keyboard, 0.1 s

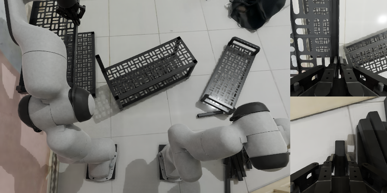R 645 1158 15, -1 82 -57, -100 0 1, 21. L -313 659 614, 0 100 -1, 100 0 8, 4. Camera 1190, 1 94 35, 100 -1 0

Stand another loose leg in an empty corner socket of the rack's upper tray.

R> a2 r17 w7 i1 q1 x21 L> x4
